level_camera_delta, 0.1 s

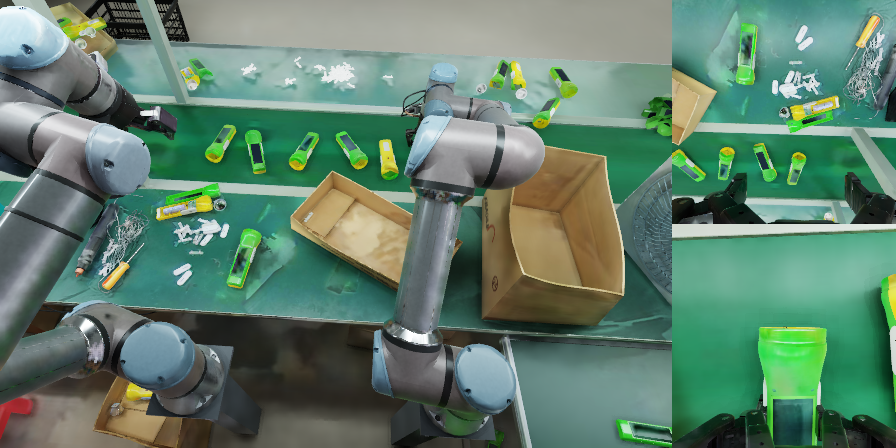R 307 922 939, -1 100 0, -99 -1 12, 40. L -368 517 573, 2 89 46, -100 0 4, 88. Camera 936, 1 82 57, 100 -1 0

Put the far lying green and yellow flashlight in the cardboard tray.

R500489500500500500460
